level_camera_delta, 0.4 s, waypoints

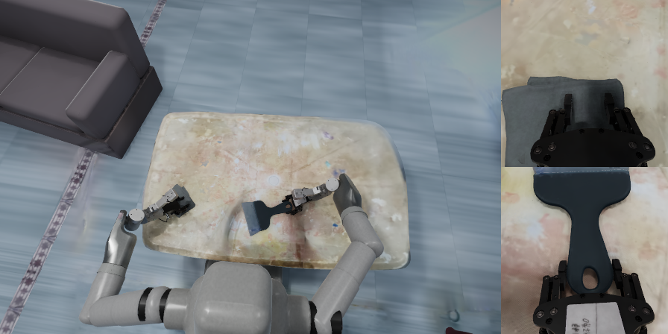R 203 1212 332, -74 64 -20, -25 1 97, 54. L -296 1209 348, 60 64 48, 62 1 -78, 39. Camera 1228, 2 91 41, 100 -2 0

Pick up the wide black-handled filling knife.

R500500500500500500459 L524503496499501499499
